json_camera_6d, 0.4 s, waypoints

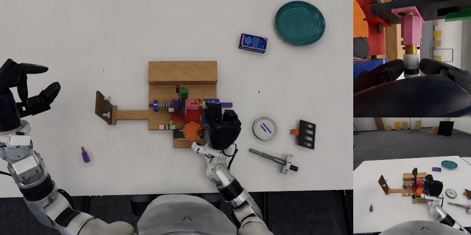R 92 -34 735, -34 -81 48, 1 -51 -86, 22, tips -19 65 119, -19 102 118, -53 46 56. L -235 -74 471, 80 -53 27, -18 -64 -74, 30, tips 8 64 124, 13 109 122, 51 52 62. Camera 832, 0 -22 -98
{"right": {"position": [0.092, -0.034, 0.735], "rotation": [-0.939, 0.290, -0.187, 0.013, -0.512, -0.859], "gripper": 0.022, "thumb": [-0.019, 0.065, 0.119], "index": [-0.019, 0.102, 0.118], "middle": [-0.053, 0.046, 0.056]}, "left": {"position": [-0.235, -0.074, 0.471], "rotation": [-0.569, -0.551, 0.611, -0.175, -0.645, -0.744], "gripper": 0.030, "thumb": [0.008, 0.064, 0.124], "index": [0.013, 0.109, 0.122], "middle": [0.051, 0.052, 0.062]}}

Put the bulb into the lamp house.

{"right": {"position": [0.083, -0.034, 0.735], "rotation": [-0.936, 0.297, -0.190, 0.012, -0.514, -0.858], "gripper": 0.005, "thumb": [-0.019, 0.065, 0.119], "index": [-0.020, 0.103, 0.119], "middle": [-0.053, 0.046, 0.056]}, "left": {"position": [-0.235, -0.074, 0.471], "rotation": [-0.569, -0.550, 0.611, -0.175, -0.646, -0.743], "gripper": 0.035, "thumb": [0.008, 0.065, 0.124], "index": [0.013, 0.108, 0.122], "middle": [0.051, 0.052, 0.062]}}
